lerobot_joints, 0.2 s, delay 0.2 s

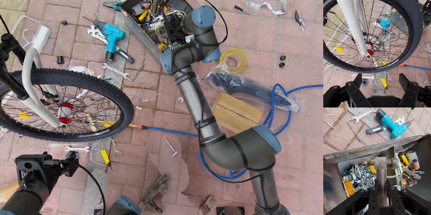R joints -68 -150 -29 -70 102 -90, 906 -22 186, 25 35 -91, 87 34 37, 19. L joints -45 -53 -109 -86 72 41, 374 367 434, 49 1 -87, 0 -100 -2, 87. Camera 424 33 1199, 13 0 -99, -2 -100 0
{"right_j1.pos": -68.0, "right_j2.pos": -149.9, "right_j3.pos": -29.0, "right_j4.pos": -70.5, "right_j5.pos": 101.6, "right_j6.pos": -89.9, "right_grip.pos": 22, "left_j1.pos": -45.2, "left_j2.pos": -53.4, "left_j3.pos": -109.0, "left_j4.pos": -85.7, "left_j5.pos": 71.8, "left_j6.pos": 41.2, "left_grip.pos": 100}

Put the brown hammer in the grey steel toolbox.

{"right_j1.pos": -68.8, "right_j2.pos": -163.6, "right_j3.pos": -21.3, "right_j4.pos": -76.4, "right_j5.pos": 104.8, "right_j6.pos": -90.9, "right_grip.pos": 0, "left_j1.pos": -45.2, "left_j2.pos": -53.4, "left_j3.pos": -109.0, "left_j4.pos": -85.7, "left_j5.pos": 71.8, "left_j6.pos": 41.2, "left_grip.pos": 100}
